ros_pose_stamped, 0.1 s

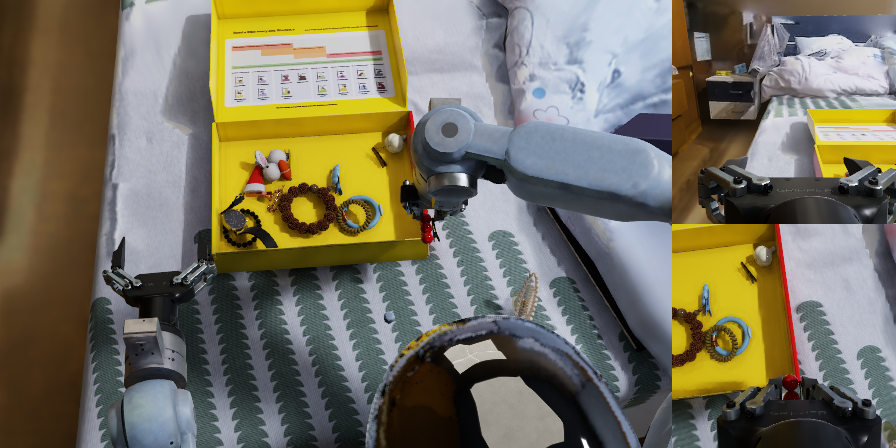R 505 -178 123, 20 -6 -98, -29 -96 0, 21. L 545 205 179, 96 -14 -24, -15 -99 -1, 103. Camera -41 104 1223, 46 -12 -88, -25 -97 0
right_pose: {position: {x: 0.5052, y: -0.1778, z: 0.1228}, orientation: {x: 0.984, y: -0.146, z: 0.104, w: 0.014}}
right_gripper: {position: 0.0214}
left_pose: {position: {x: 0.5451, y: 0.2053, z: 0.1794}, orientation: {x: 0.784, y: -0.064, z: 0.617, w: 0.041}}
left_gripper: {position: 0.1034}

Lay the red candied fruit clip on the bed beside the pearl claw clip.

right_pose: {position: {x: 0.4758, y: -0.1888, z: 0.1218}, orientation: {x: 0.984, y: -0.145, z: 0.104, w: 0.015}}
right_gripper: {position: 0.0146}
